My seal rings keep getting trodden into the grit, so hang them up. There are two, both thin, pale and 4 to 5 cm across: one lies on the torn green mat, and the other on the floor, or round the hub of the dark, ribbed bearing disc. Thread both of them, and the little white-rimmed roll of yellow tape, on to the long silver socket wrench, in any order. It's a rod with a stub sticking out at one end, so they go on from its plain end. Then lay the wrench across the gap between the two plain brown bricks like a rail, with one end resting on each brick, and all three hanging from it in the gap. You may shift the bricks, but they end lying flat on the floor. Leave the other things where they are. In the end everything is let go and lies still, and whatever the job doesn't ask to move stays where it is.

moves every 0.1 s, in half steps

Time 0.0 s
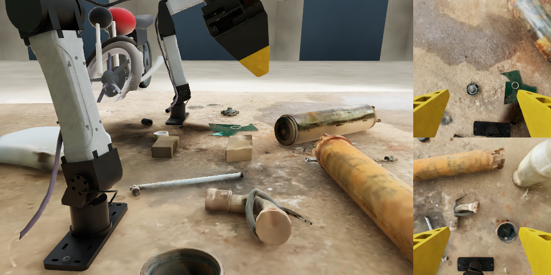C516 R521508362546588495490499401094 L542507603550587498494501400094

R484510524500496500460 L494514508500502503465
R469522547500494500460 L488526513501504507465
R467516548499494496464 L488524513501504507484
R465508548498496491481 L486524514500506506500
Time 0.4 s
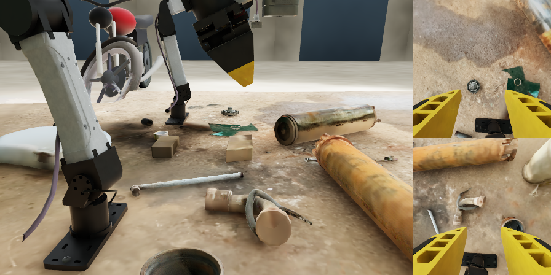C516 R516513369544590499495501400041 L541512605545590498493501400060

R463516549498498491491 L483530517500506506500
R457528557498496494500 L480538517499508508500
R471518537498502494500 L486522512500508503500
R472518534499502493500 L488522510498508501500
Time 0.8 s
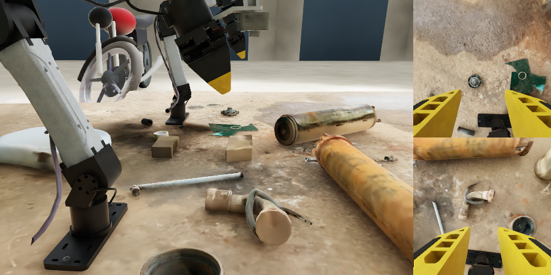C516 R510518379546589501501501400036 L538519607538593497490501400060

R471526540499502493500 L488528513498508501500
R460534552498500494500 L484538516500508506500
R473520533499504493500 L489524509500508503500
R476522528499506493500 L489524509500508503500
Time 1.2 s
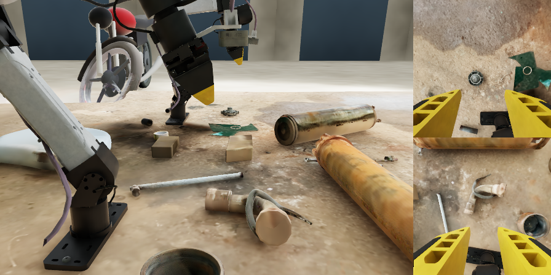C516 R504523387546589503507500400036 L536526610532595496487500401060

R474530535499506493500 L492530512500508503500
R466540547499502493500 L487542516500508506500
R478524529499508493500 L491528511500506503500
R481524524501510492500 L491528511501508504500
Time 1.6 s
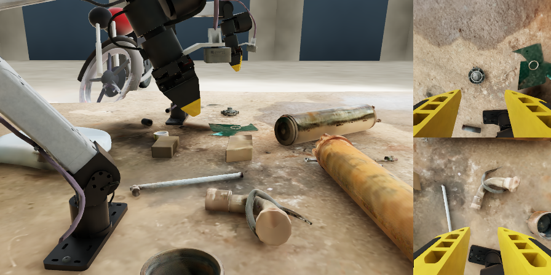C516 R498530395545589506513500401036 L534532611527596496484500401060

R479530531499508490500 L492534512501508504500
R471540543501504492500 L489544515501508507500
R484524527502510490500 L492532512501506504500
R486526527502512490500 L493534514502506506500
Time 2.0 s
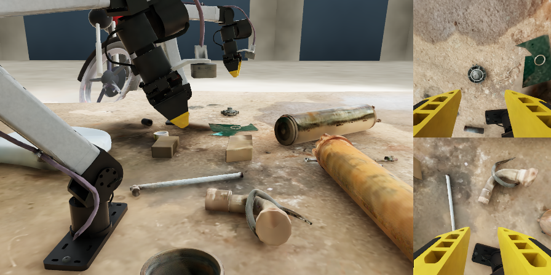C516 R492537403545589506517498402036 L532539613523597495480500402060

R484532534502510487500 L491540518502506509500
R476542543504506489500 L488552520503506513500
R488528526504510489500 L491540518502504509500
R489528527505510488500 L492540515502504509500
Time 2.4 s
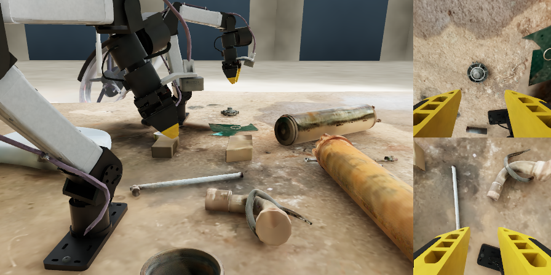C516 R487544410546588508521498402036 L531546614517598495477499403060

R487534537505508488500 L491542518503504510500
R478546545505504490500 L490552519503506513500
R489532530504508492500 L490540516503504510500
R489534530505508490500 L490540516503504510500
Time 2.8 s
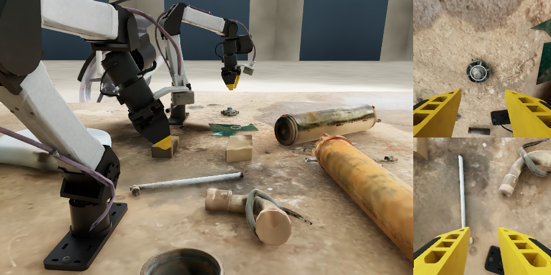C516 R482551416546588509523497403036 L529553616511599495475498403060

R485540538505504490500 L493542516505504509500
R481548542505500490500 L491550518505504512500
R488536529502504490500 L489540515503504510500
R492530522502504490500 L492534515502502506500
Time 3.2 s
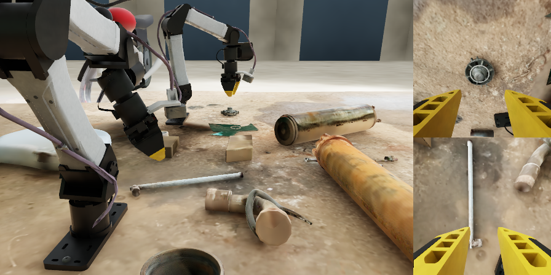C516 R478560422547588510526497404036 L528560617506600497472499404060

R498524523505504490500 L495530512501502504500
R498526520505504490500 L493530511
R497522515504502492500 L495526510501502504500
R500516513504502492500 L495520510
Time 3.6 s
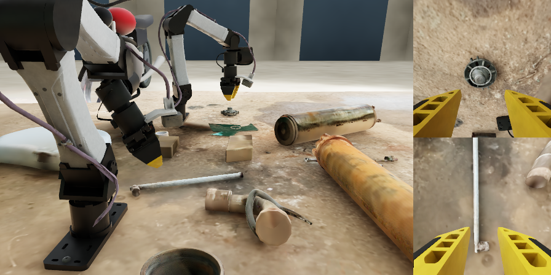C516 R476565425548587511527498404036 L527564618504600497470499404060

R502512512504502492500 L498516510
R502508512504502492500 L496516508501498504500
R502508512502502490500 L496516508
R502508512504502492500 L496516508
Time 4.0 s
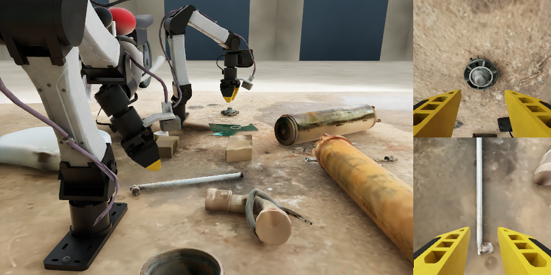C516 R475568427548587512527498404036 L527566618502600498470499405060

R503508510504502492500 L496514508
R505504506504502492500 L499510508
R507500505502502493500 L498508507
R508496504504502492500 L500506506
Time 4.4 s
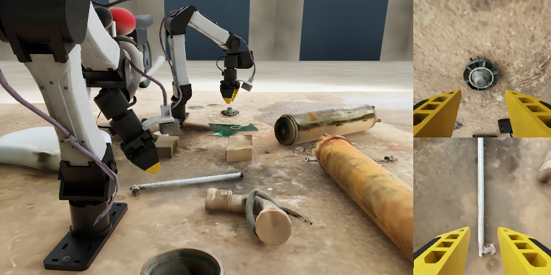C516 R474570428548587512527498404036 L527567619502600498470499405060

R508494504504502492500 L500504506
R508494504504502492500 L501504507
R508494504504502492500 L501504507
R507496505502502493500 L500502506
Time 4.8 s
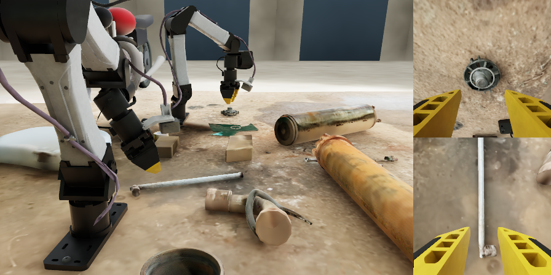C516 R475569428549586512527498404036 L527568619502600498471499404060

R505496503
hold
hold
hold
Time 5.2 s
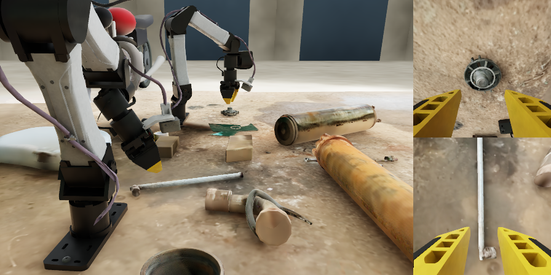C516 R475569428551585512526498403036 L527568619502600498471499404060

hold
hold
R494516505 L500516500500502500500
R489532509 L503532500
R490546501 L497544497
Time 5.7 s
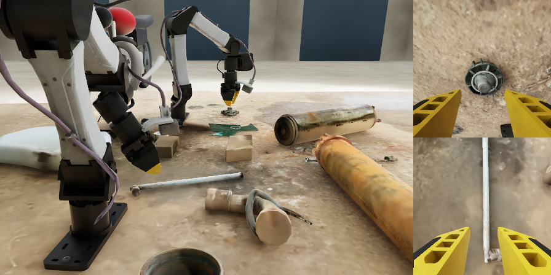C516 R474572430551585514527499404036 L528571620503600499470500404060

R494548492496500501500 L495544497
R498536491 L495530497
R499530493 L495518497
R499528493 L499510498
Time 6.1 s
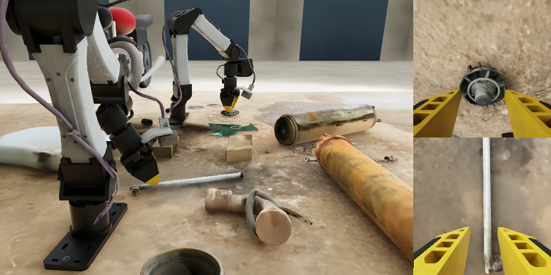C516 R474577430551585513527499404036 L527576620502600498470499405060

R499526493 L499508498
R499524490 L499508498
R499522493 L497508497
R501516492 L499506498
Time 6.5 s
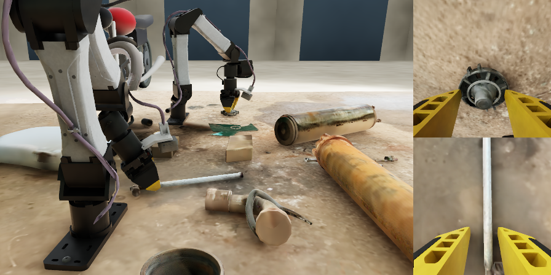C516 R474581430551585513527499404036 L527577620502600498470499405060

R501516492
R499516493
R499514493
R498514488
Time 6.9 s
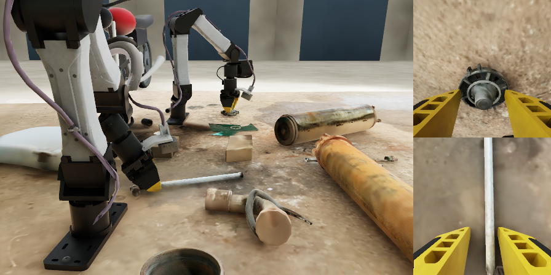C516 R474581431552584514527500404036 L527577620502600498470499405060

R497514487495498504500
R496514485495498504500
R496514485495498504500
R494514484494498505500
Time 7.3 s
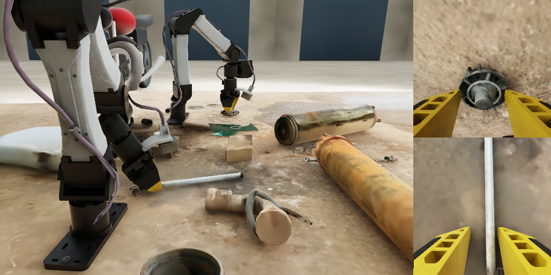C516 R474581431553584515527500404036 L527577620502600498470499405060

R494514484494498505500
R494514484494498505500
R494514484494498505500
R494514484494498505500
R494514484494498505500
R494514484494498505500
R494514484494498505500
R494514484494498505500
R498504486494498505500
R504496486494500505500
R502496487494500505500
R502498493497500505500
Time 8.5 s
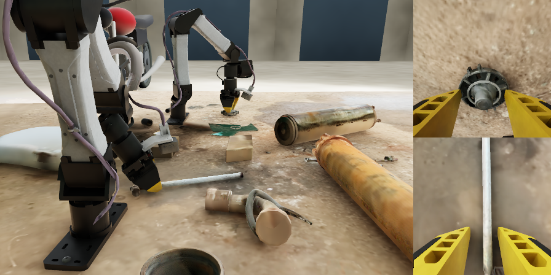C516 R475581430553584514527499404036 L527577620502600498470499405060

hold
hold
R500498497
R502498496
hold
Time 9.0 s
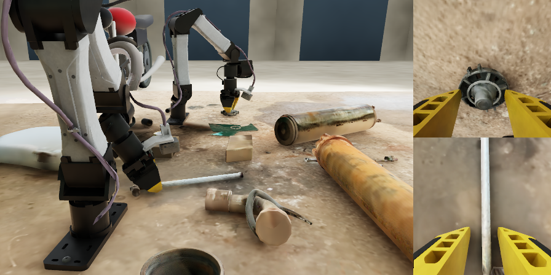C516 R475581430552585513527499404036 L527577620502600498470499405060

hold
hold
hold
hold
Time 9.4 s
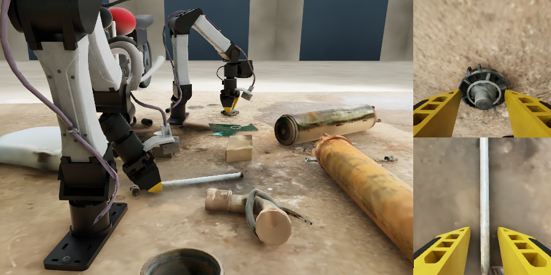C516 R475581429551585513527499404036 L527577620502600498470499405060

R498498504
R500498503
R500498503
R500498503
R500498503503500500464 L499502498500504500478
R500498503503502500464 L499502498501504502478
R500498503503504500488 L496502495498506501490
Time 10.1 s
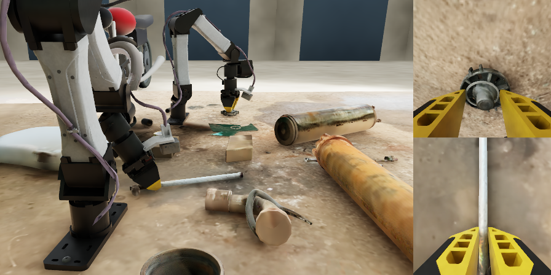C516 R475581429550585513527498404010 L528577620503600499470500405046

R500498503503504500491 L496500495498506501493
R500498503503502500491 L496500495498504501493
R500498503502502499491 L496500495498502501493
R500476503502498499491 L497494497
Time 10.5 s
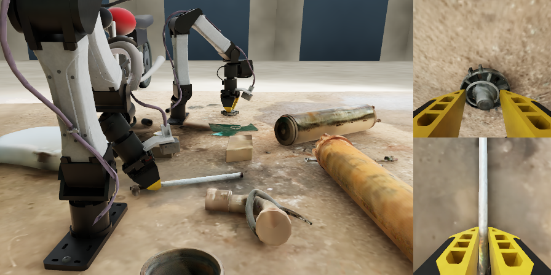C516 R475581429550586512527498404010 L528577620503600499469500405046

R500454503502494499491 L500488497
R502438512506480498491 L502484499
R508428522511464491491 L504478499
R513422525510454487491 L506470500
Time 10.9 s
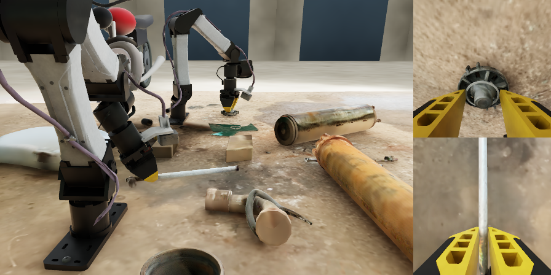C516 R473574428546587519535501407005 L526577619500600498468498405046

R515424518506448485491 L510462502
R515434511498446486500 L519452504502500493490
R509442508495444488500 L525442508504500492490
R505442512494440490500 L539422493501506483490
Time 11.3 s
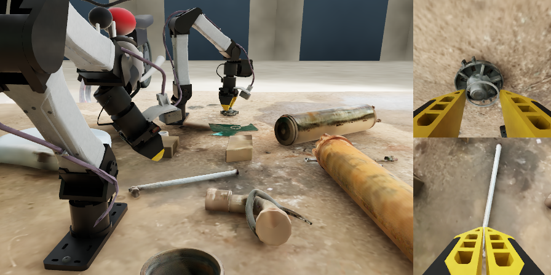C516 R476563430545583533555503417000 L524575619496600496468495405045

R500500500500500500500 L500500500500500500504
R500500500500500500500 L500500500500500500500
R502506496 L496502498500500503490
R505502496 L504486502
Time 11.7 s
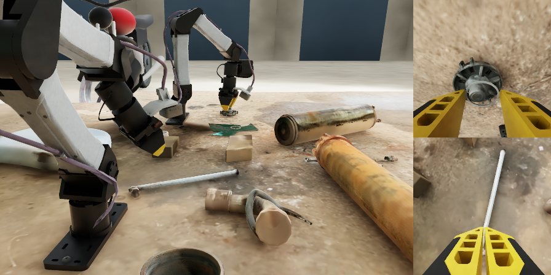C516 R476561431544583535557504418000 L524576618495600495468494405046

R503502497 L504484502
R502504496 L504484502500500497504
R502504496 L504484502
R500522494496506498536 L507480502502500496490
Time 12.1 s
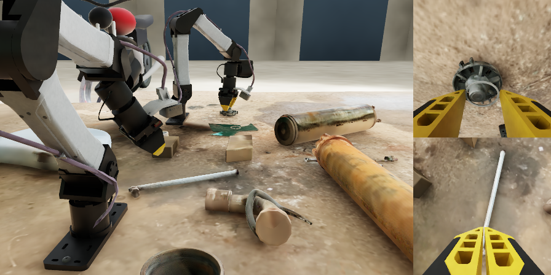C516 R476561431544583535557505418000 L524576618494600495468494406046

R499542493493514498536 L511476504504500492490
R502560490490522498521 L516470507505500488490
R501566489490526498500 L521466509507500484504
R502568487490528498500 L523462509509500482500
